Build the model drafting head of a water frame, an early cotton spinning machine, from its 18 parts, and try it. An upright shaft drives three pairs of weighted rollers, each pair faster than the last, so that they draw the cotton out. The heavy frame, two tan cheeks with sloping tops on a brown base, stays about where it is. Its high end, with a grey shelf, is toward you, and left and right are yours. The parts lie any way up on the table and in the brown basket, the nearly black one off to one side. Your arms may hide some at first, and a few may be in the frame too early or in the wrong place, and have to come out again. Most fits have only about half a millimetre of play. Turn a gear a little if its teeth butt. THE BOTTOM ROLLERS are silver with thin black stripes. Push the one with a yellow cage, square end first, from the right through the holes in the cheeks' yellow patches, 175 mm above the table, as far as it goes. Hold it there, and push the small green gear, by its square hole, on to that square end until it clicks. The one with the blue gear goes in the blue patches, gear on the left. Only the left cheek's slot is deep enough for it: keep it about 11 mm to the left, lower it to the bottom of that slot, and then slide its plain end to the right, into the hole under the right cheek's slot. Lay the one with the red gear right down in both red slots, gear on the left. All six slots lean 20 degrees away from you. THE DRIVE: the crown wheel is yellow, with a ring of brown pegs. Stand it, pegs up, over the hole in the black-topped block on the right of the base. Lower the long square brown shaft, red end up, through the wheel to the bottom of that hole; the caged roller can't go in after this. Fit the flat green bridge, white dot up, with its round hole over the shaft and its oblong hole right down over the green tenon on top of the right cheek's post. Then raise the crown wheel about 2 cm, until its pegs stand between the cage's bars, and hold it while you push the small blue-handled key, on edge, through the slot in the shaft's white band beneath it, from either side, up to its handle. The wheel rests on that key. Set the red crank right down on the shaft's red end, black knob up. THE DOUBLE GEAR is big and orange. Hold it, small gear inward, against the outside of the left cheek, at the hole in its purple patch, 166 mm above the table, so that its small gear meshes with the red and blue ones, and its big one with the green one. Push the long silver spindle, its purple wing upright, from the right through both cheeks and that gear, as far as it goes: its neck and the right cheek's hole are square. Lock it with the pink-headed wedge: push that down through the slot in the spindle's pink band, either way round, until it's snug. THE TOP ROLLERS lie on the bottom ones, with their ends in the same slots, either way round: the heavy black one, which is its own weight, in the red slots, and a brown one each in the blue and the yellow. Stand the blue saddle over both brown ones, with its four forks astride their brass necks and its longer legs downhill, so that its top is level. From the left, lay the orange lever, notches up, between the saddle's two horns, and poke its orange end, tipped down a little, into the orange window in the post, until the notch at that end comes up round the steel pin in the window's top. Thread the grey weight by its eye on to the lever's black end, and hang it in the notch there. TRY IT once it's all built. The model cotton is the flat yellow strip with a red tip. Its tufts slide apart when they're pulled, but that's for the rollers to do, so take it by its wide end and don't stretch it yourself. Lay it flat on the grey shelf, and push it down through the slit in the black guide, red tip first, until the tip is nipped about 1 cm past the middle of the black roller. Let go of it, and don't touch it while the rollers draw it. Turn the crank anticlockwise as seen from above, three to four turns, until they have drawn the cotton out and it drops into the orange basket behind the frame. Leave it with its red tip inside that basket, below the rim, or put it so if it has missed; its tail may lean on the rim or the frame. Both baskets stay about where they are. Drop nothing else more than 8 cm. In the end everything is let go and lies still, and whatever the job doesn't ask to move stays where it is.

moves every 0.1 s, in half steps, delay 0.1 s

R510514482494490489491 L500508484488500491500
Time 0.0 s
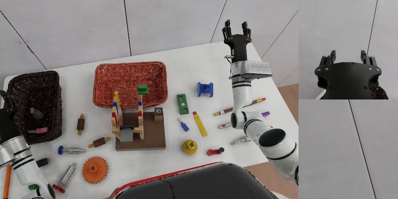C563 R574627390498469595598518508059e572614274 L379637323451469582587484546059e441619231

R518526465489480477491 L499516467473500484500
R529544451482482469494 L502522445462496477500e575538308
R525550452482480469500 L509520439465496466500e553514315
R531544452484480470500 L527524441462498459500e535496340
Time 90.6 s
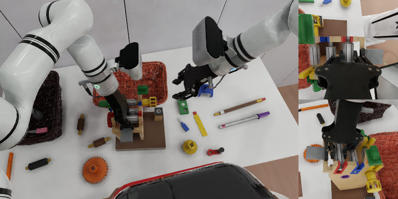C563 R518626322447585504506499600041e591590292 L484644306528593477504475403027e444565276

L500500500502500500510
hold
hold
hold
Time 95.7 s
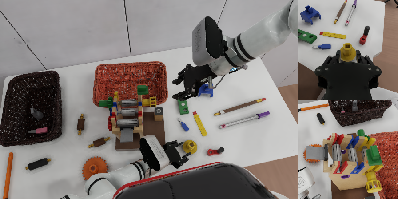C563 R518626322447585504506499600041e591590292 L531682293574552543550500413037e430615231

L504500501
hold
hold
L515508507500502498500e508490537
L524514513e517482561
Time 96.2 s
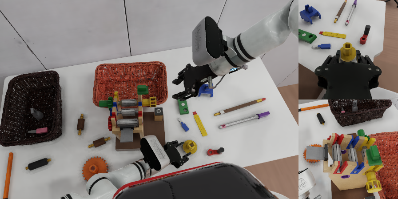C563 R518626322447585504506499600041e591590292 L532683294574552543550499414037e430615233

L527512518506506501500
L524508513e523484552
L518508510
L513504513
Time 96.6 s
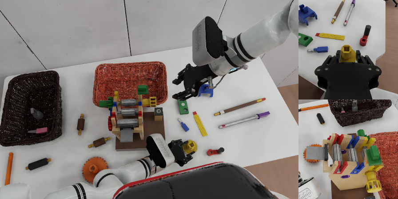C563 R518626322447585504506499600041e591590292 L536686297575552542549500413037e435612244

L515504507500502498500
L515506505
L514504509e516506501
L513504507e514510493
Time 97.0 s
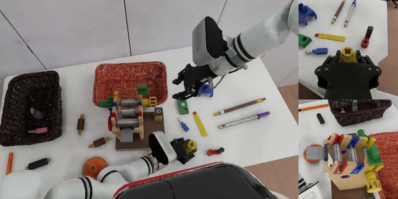C563 R518626322447585504506499600041e591590292 L539687298576551541548499412037e438610248

L506506499502502502464
L503504497500502502464
L502500498500500500476
L500500500500500500478
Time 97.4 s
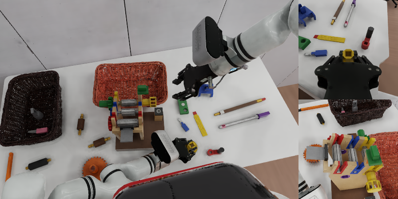C563 R518626322447585504506499600041e591590292 L540688299575551541547500412024e439611247

L500500500500500500478
L500500500500500500478
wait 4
L500472500
L498446500
L488420499502500498490
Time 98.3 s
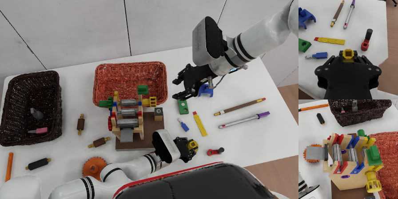C563 R518626322447585504506499600041e591590292 L540681299576551541547502412024e436613242

L475412494508502502490
L467398499516504503490
L464396498520508504490
L459394501523510505490
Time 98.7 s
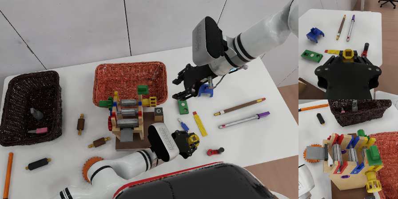C563 R518626322447585504506499600041e591590292 L536661299577548543543511410024e429615231

L456396503525508506490e460482479
L454394504527508508490e461480481
L455396500525510506490
L452396502529512506490
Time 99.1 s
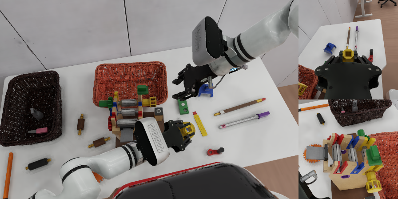C563 R518626322447585504506499600041e591590292 L527639299578542546536529412024e420609229

L450396503531512509490e440444503
L448398505535514508490e439434499
L447406501535514508490
L441420506533512507490
